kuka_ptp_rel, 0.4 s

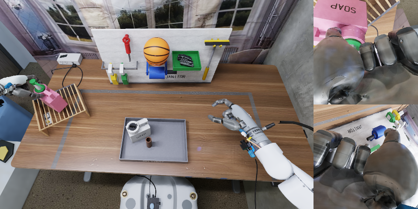R joints -92 -66 13 -126 20 -5 -7, 501 -217 230, 34 74 -58, -91 41 0, 48, tips -61 -131 236, -58 -188 238, -27 -138 139, -6 -140 136, 14 -147 129. L joints 20 74 33 -58 -1 -21 -33, 617 561 201, 12 -23 -96, 90 44 1, 55, tips -66 124 239, -67 194 239, -27 136 142, -7 138 139, 12 145 130. Camera 152 3 853, 52 1 -85, 2 -100 -1

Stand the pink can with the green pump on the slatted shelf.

R: GRIP(49.6)
L: PTP_REL {A1 0.27, A2 -0.52, A3 0.34, A4 0.75, A5 0.37, A6 -0.53, A7 0.83}
L: GRIP(12.0)
